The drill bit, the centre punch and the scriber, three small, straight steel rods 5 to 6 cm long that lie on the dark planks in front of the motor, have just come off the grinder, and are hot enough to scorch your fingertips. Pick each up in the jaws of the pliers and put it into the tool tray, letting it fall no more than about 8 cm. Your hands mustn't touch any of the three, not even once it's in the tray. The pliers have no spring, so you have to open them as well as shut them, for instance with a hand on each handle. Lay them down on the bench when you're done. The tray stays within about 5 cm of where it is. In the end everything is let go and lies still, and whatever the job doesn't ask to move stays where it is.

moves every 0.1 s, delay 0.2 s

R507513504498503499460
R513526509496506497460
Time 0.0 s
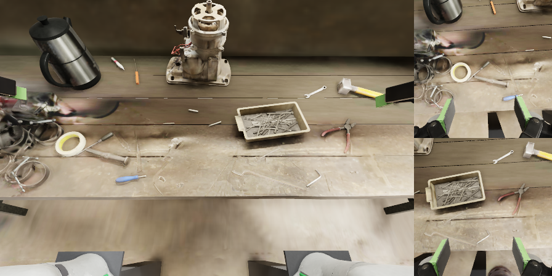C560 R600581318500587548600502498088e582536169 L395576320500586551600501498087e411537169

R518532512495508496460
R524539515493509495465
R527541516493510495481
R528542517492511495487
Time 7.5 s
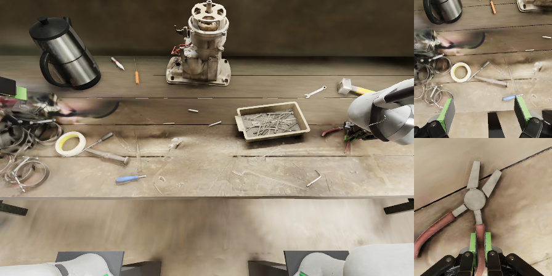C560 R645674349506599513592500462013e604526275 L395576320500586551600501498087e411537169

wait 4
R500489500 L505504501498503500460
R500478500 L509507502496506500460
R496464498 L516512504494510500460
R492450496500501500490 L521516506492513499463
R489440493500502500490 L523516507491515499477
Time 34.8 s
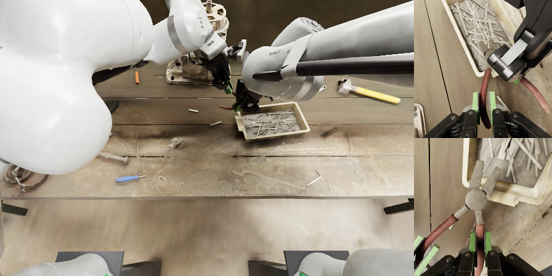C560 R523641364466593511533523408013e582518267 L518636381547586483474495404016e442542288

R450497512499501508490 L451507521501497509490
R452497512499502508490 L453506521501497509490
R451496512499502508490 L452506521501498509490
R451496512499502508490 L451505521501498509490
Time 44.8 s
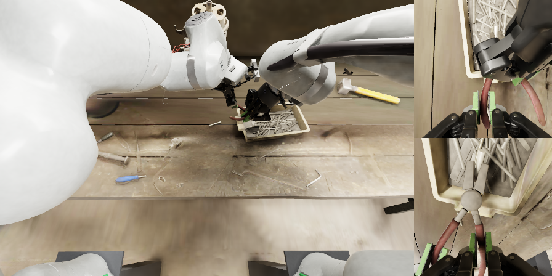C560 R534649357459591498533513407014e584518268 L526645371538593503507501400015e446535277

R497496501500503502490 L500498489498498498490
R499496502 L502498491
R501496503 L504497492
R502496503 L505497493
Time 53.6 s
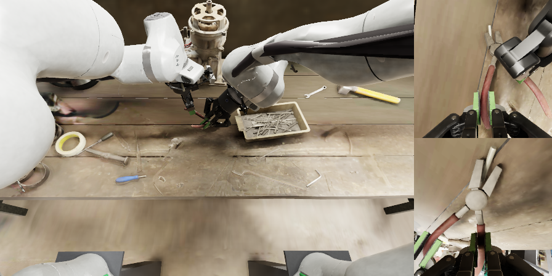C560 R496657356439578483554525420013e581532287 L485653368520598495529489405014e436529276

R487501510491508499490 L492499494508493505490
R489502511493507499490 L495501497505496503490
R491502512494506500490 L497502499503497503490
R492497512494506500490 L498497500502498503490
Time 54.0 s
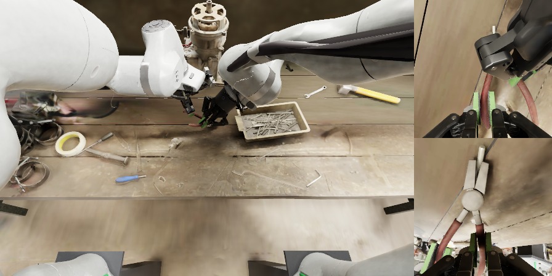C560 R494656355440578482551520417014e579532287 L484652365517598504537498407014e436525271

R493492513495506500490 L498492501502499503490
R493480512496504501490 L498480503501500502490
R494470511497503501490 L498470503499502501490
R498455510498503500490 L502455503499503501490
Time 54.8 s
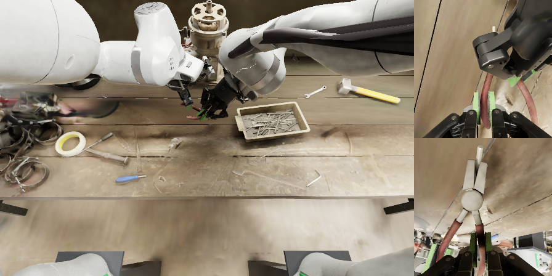C560 R494642357440578482551520416014e579527281 L484638367518598505536498407015e432521266

R538491511500515493490 L545493506501512495490
R542501513499516492490 L549504508500513493490
R543506516500517492490 L550509511500514492490
R546509520501517492490 L554512515501515492490
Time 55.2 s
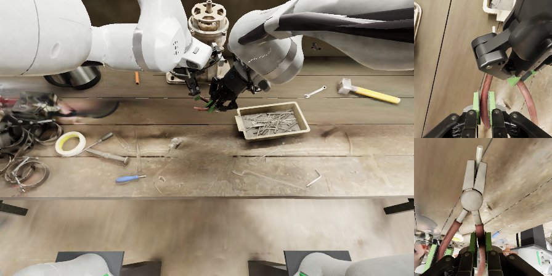C560 R503635357444582488546518413014e579521272 L493631368524597506528499404015e433521266

R548509523501518491490 L555513518501515491490
R549509524501517491490 L555512518501515491490
R549508524501517491490 L556511519501515490490
R550507525501517491490 L556510519501515490490
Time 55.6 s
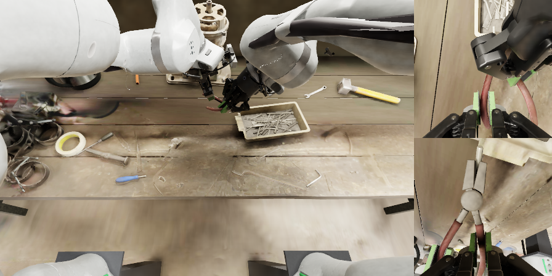C560 R517638360451587495535515408014e580518268 L509634372533594504515499401015e438526272

R550507525501517490490 L556510519500515490490
R549511524501517491490 L555515518500514490490
R546514523501516492490 L551518517499514491490e511539537
R540516521501515493490 L545520515498512492490e509539535
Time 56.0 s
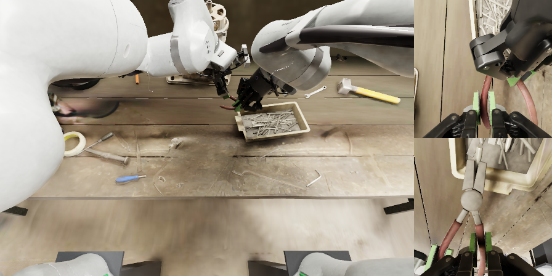C560 R529640363458591500527513405014e581517266 L521637375540592502505500400015e442533278

R532514520501513494490 L536518513498511493490
R522516519501510496490 L525519511498508495490
R514517518501508497490 L516520509498506496490
R508518517501507498490 L509521508498504497490
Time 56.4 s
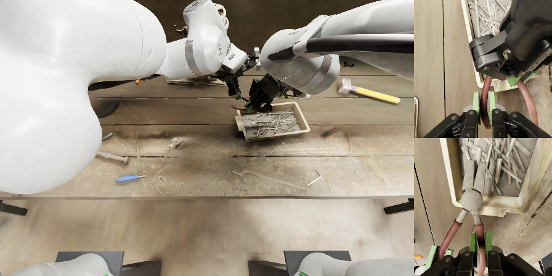C560 R538644364463593504520512403014e582517266 L532641377545589498496500400015e444540284

R505519517500506499490 L506522507498503498490
R504517517500506499490 L505520507498503498490
R504514517501505499490 L505517507498502498490
R501510515501505499490 L502513506499502498490
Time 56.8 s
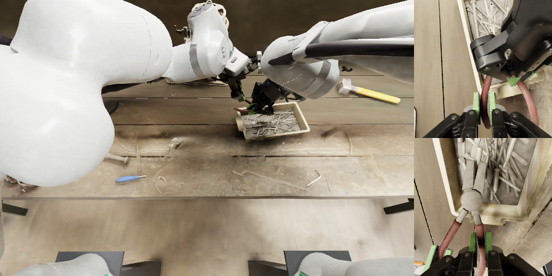C560 R540648364464593504518512402014e582518268 L534645378546589497494499400015e445543286

R498507514501505499490 L499510503499502497490
R496505512501505499490 L496508502499502497490
R495505511501505499490 L495507501499502498490
R496505511501504499490 L496507501
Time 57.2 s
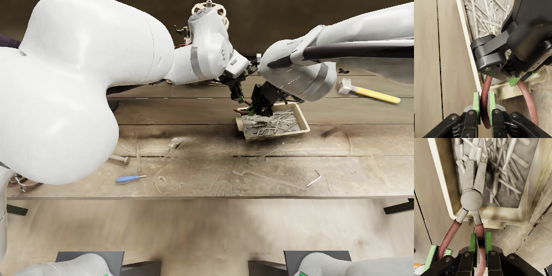C560 R540649364464593505517512402014e582519269 L534646378546589496494499400015e446544287

R497504511500504499490 L497507500
R498504511500504500490 L498506501
R498504511500504500490 L498506501
R498504511500504500490 L498506501
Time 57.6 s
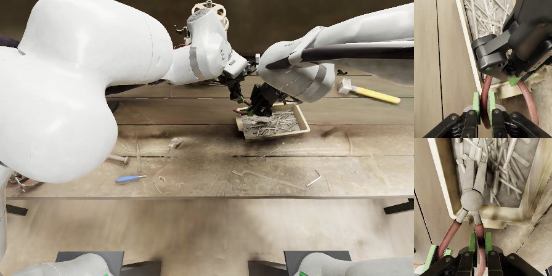C560 R539650364465593505517512402014e582519269 L533647378546589496493499400015e445544287

R498504511500504500490 L498506501
R499503511500503500490 L498506501
R501502511 L500505500
R502501510 L502503500
R504500509 L503502499
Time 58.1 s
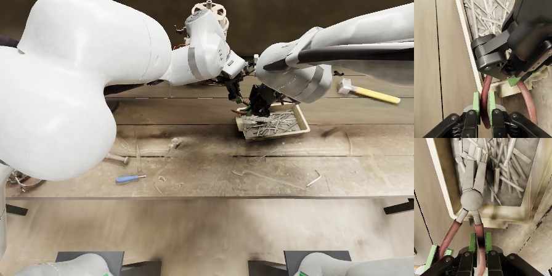C560 R538651365465594506515511402014e581519270 L532648378546588496493499400015e445544288

R505499508 L504501498
R505498507 L505500498
R505498507 L505500497
R505498507 L505500497
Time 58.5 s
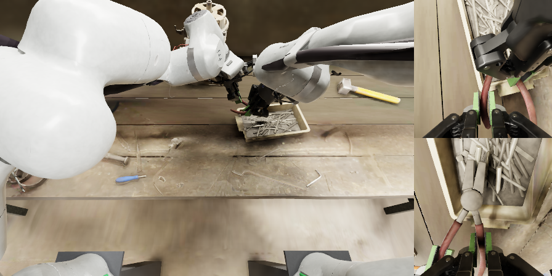C560 R538651365465594506515511402014e581520271 L532648379547588495492499400015e445546289

R505498507 L504500497
R505498507 L504500497
R505498507 L504500497
R505498507 L504500497
R505498507 L504500497
R505498507 L504500497
R506499504503497500490 L506501500497505499490
R506499502505493500490 L507501504496509499490
R507499500507489500490 L508502507494513499490
R507500498508485500490 L510503509493515499490
R507496496508486500490 L509498508494514500490
R507493495506488500490 L508494507495512501490
R499481493505489499490 L499483505497511500490
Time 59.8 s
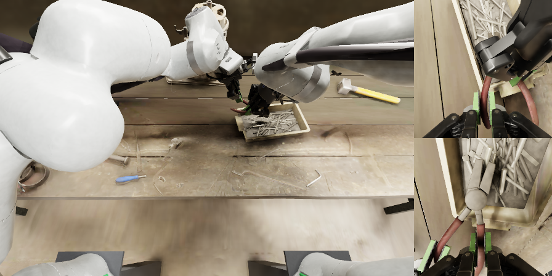C560 R538651366465594507522515404013e581520270 L533648381548587486484493401015e445550292

R490470491504489497490 L491473505499510499490
R476475490503489494490 L475479503500508496490
R464483489502490491490 L463489501500507493490
R454494488501492490490 L454500498500506492490
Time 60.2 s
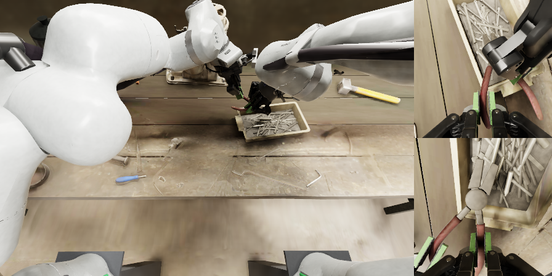C560 R537647368467594509526518405013e580519269 L532644383549585482479491403015e443554295

R463499488500493493490 L462504495499505493490
R462504491500493493490 L461509496500503493490
R463507495500494492490 L461511497501503493490
R460509497500494490490 L457514499501502491490
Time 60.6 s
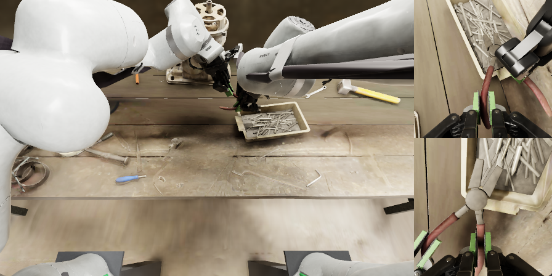C560 R525646366475596509530516406013e576519269 L521644384555580478474491404014e435550297

R468507498500494492490 L465511499501502494490
R466507498499493492490 L462511499501501494490
R465507498499493491490 L461511499502501493490
R461507498498493489490 L457512499502502491490
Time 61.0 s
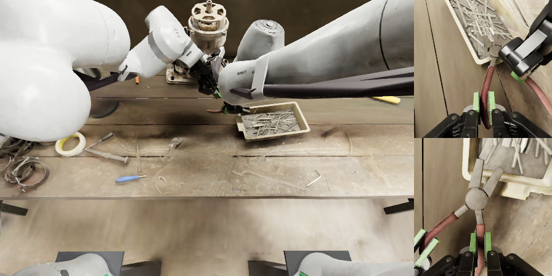C560 R513650366484598509531513406013e570523273 L509648384563574477472493404014e428549298

R469505498498494491490 L465510499502502493490
R467508498498494491490 L464513499501502493490
R467511498498494490490 L464515500502502492490
R464515498498493489490 L461519500502503491490
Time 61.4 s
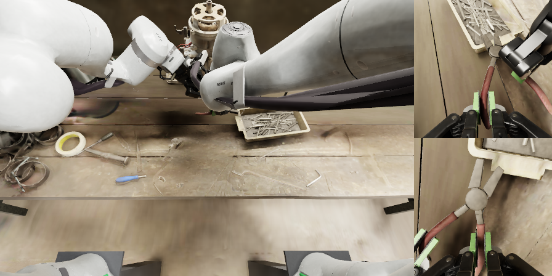C560 R503652366491599508533511406013e564527277 L499651384568569477472495404014e422548299

R472512498498493491490 L470516500502503493490
R477522498498493492490 L475525501501503494490
R485527500498494493490 L482531502501503494490
R489531499498494493490 L487534501501503494490e486525515
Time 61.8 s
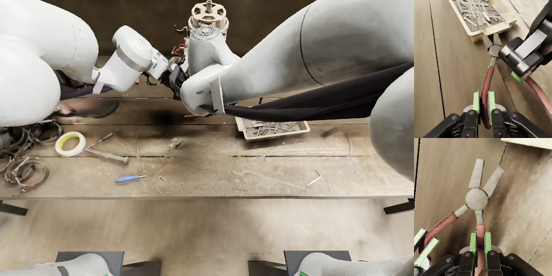C560 R492657366499600508534508406013e557533281 L487656384573564477472497404014e416550301

R492529499498494493490 L489532502501503495490
R496526501499493494490 L494528503502503496490
R500521502499493496490 L498523505503503498490
R504517502499493496490 L501519505503503499490
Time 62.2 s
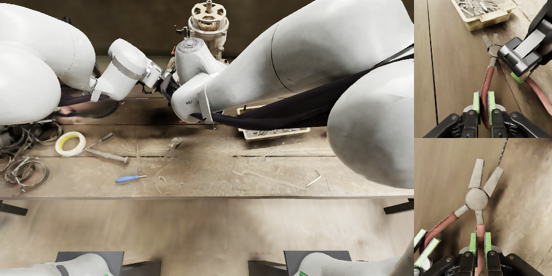C560 R488665366502600507534506406013e553537283 L483665384576561476472497404014e413554304

R505514502499493497490 L503516505503503499490
R505513501499493497490 L503514504503503500490
R504512500500493498490 L502513504503503500490
R504512500500493498490 L501512504503503500490
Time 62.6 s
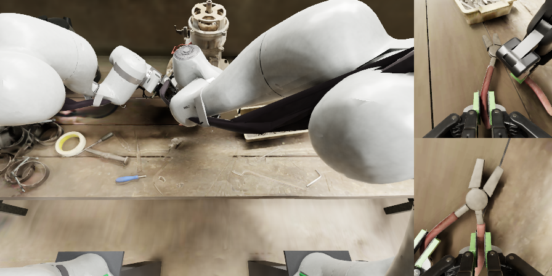C560 R488669366504600506534504406013e551540285 L483669384576560476472497404014e412558305

R503511500500493498490 L501512503503504500490
R504510499500493498490 L502511503502504500490
R504509500499493498490 L502511503502504500490
R504507500499493498490 L502509503502503500490
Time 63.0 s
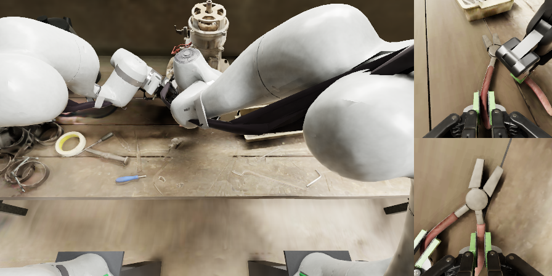C560 R488671366504600506534505406013e550542286 L483671384576560477472498404014e412559306

R504506499499493498490 L501507503502503500490
R503504499500493498490 L501505503503504500490
R503503499500493498490 L501504503503504500490
R503503499500493498490 L501504503503504500490
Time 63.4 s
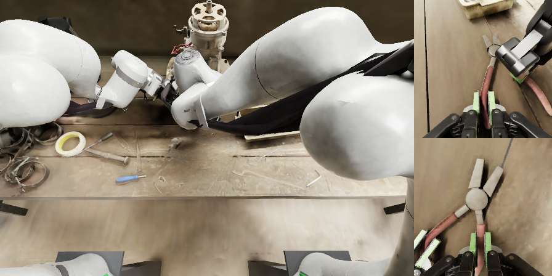C560 R488673366504600506534504406013e550542286 L483673384576560477472497404014e412560306

R503503498499493498490 L501504502502503500490
R503503498499494498490 L501504501502503500490
R503502498499495499490 L501504501501503501490
R502501498499496499490 L500503500
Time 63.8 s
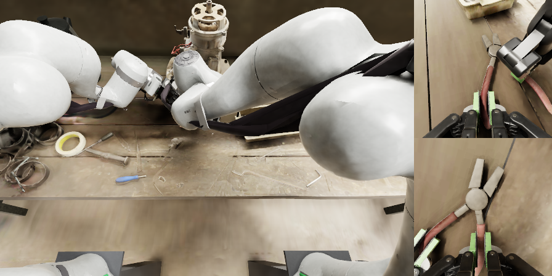C560 R488673366504600507537505407013e550542287 L484673385577560477472499404014e412561307

R502501498 L500502499
R502500498 L500502498
R502500498 L500502497
R502500498 L500502497
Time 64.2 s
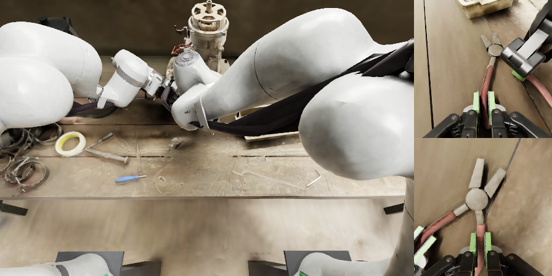C560 R489673366505600507540504408013e550543287 L484673385576560476470500405014e412562307

R502500498 L500502497
R501500498 L500502497
R501500499 L500502497
R501500499 L500502497
R501501499 L499502497
L499502498
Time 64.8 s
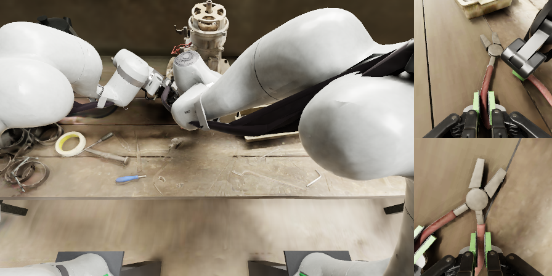C560 R489673366505600506540504408013e550543287 L484673385576561476469501405014e412562307

L499502498
R501502499 L499503498
R501504499 L499504498
R501504499500501500523 L499504498499500500519
R501504499500501500523 L499504498499500500519
R501504499500501500523 L499504498499499500519
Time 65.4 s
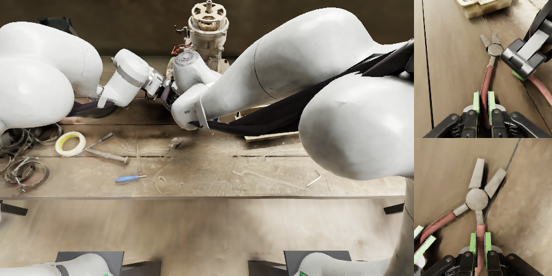C560 R489673366505600506540504408013e550543287 L484673385576561476469501405014e413562307

R500504498500501500513 L497504502500498501513
R500500500500500500500 L500500500500500500500
R500500500 L500500500
hold
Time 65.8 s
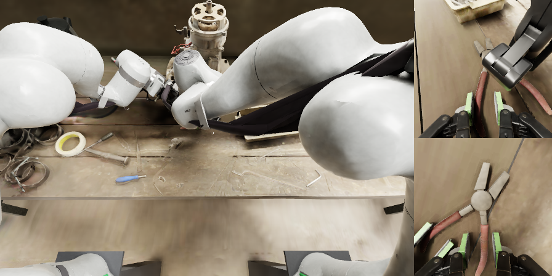C560 R489673367505600507540504408036e550543287 L485673382575559471465499406033e413562307

L498500504
L496500506
R501501498 L495500507
R501501498 L495500507
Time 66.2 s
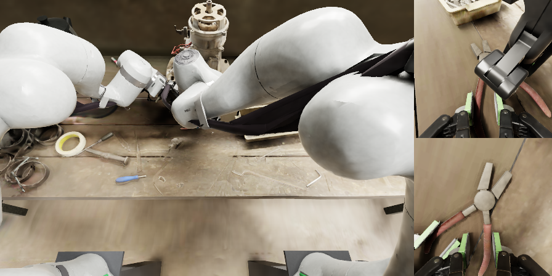C560 R489672368505600507540505409036e550542287 L487673380575559469463498407033e413562307

R501497497 L494496509
R501493495 L494492511
R501478494 L492477513
R501462493 L491461515
R511444492 L488442515
R521431489 L486427512
R538431487499501500514 L483424506499498500516
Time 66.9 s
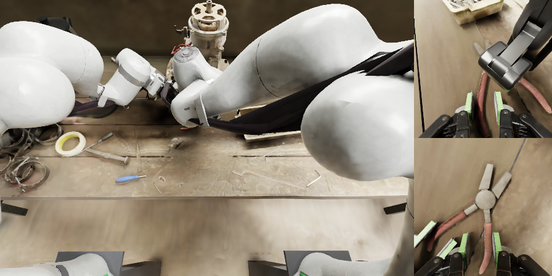C560 R489667368506600508540505409036e551540285 L485669383575560472465500406033e413560306

R553437482498501501514 L479428501499497501516
R563446479497501502513 L476437495499497502516
R568452478497501502500 L475444491499497502505
R569455477497501502500 L475447489499497502500
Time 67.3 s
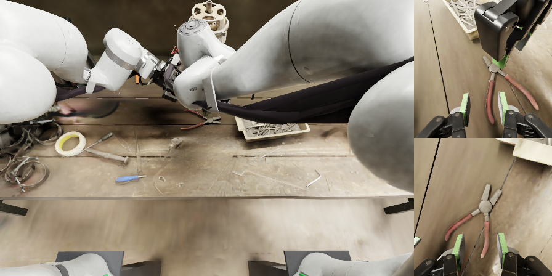C560 R503647370507599509541505409050e559529276 L480649387576560474467501406049e410550302

R567456477497502502500 L475447489499496501500
R565456477498502502500 L476447489499496501500
R564456478498501502500 L476446489499496501500
R544468479 L483457490498497501500
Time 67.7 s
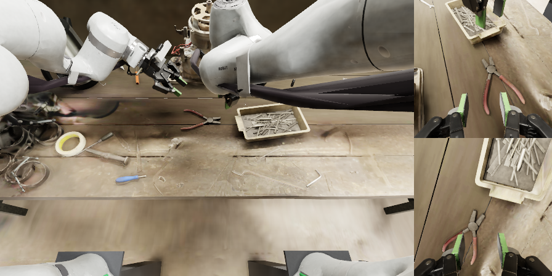C560 R521636369507599507540504409050e567521269 L475639386576561476468502405049e408543297

R525480480498501502500 L490469491498497500500
R507492482499501502500 L495480492
R498499484498501503500 L498487493
R497500486498501503500 L499488495
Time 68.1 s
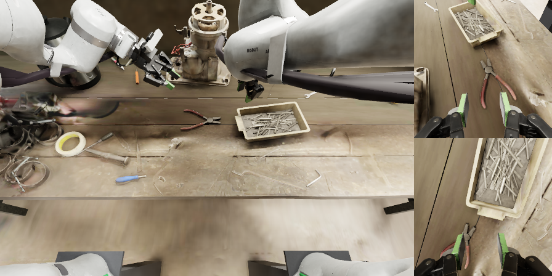C560 R532629367508599507540503408050e572516262 L471632385575562477470502405049e407538293

R496499488499501503500 L498486497
R497497490 L498486498
R498496493 L499487498
R499496496 L500491498
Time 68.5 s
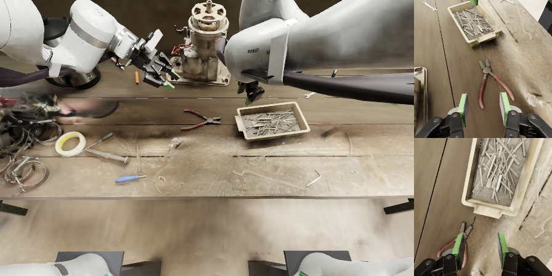C560 R532630364506600505539502408050e572516261 L470631384575562477470501404049e407537292

R500497499 L501496498
hold
L501503501
R500502502 L501503502
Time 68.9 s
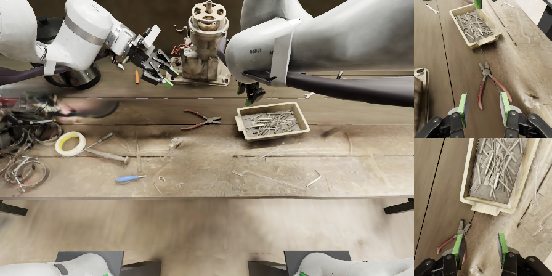C560 R532628363505600506539503408050e573515259 L470628384576561478472500404049e407535291

R500502502 L501502503
R500501502 L501502503
R500501502 L501502503
R500501502 L501502503
R500501502 L501502503
R500501502 L501502503
R500501502 L501502503
R500501502 L501502503
R499501502 L501502503
R499501502 L501501503
R499501502 L501501503
R499501502 L501500503
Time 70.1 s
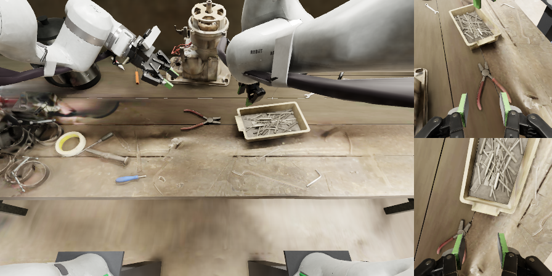C560 R532628363505600506539504408050e573515259 L470628383576561477472500404049e407536291

R499501502
R499501502
R499500502
hold
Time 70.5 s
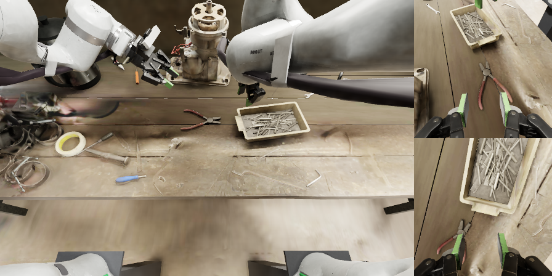C560 R532628363505600506539503408050e573515259 L470628384576561478472500404049e407536291

hold
hold
hold
hold
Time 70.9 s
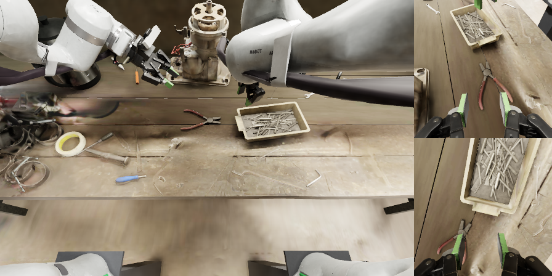C560 R532629363505600506539504408050e573515259 L470628384576561478472500404049e407536291

done
